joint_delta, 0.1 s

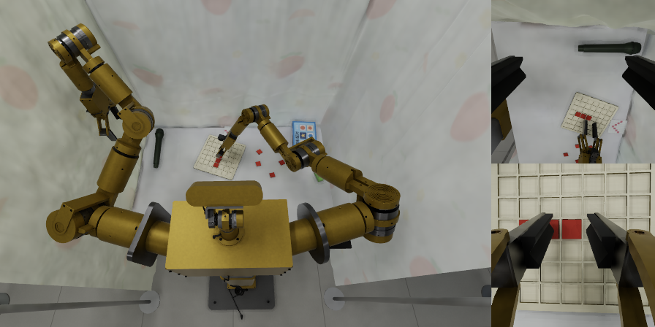R joints -33 106 87 -33 11 76 -40, 489 94 52, 8 40 -91, 94 -35 -7, 35. L joints -35 108 -152 -64 114 134 -40, 404 467 392, 0 3 -100, 100 2 0, 91. Camera -200 -48 1248, 46 0 -89, -1 -100 -1

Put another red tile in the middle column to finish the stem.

R492490475466522521399501
